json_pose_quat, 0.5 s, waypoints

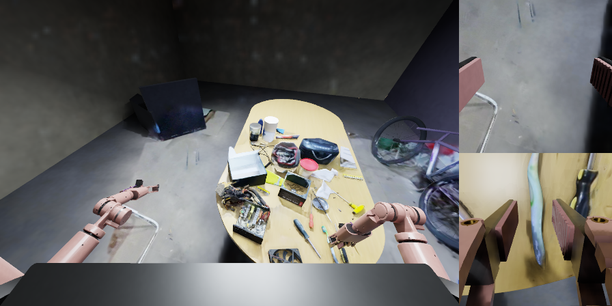R 296 -481 49, 1 0 -100, -9 -100 0, 30. L 569 443 122, 73 0 -68, 2 -100 2, 81. Base. Camera 58 -1 847, 73 0 -68, 0 -100 0
{"right": {"position": [0.296, -0.481, 0.049], "rotation": [0.002, -0.999, 0.047, -0.003], "gripper": 0.030}, "left": {"position": [0.569, 0.443, 0.122], "rotation": [0.005, 0.916, 0.011, 0.401], "gripper": 0.081}, "base": [0.000, 0.000, 0.000]}

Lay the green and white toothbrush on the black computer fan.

{"right": {"position": [0.299, -0.483, 0.022], "rotation": [-0.003, -0.999, 0.038, -0.004], "gripper": 0.031}}
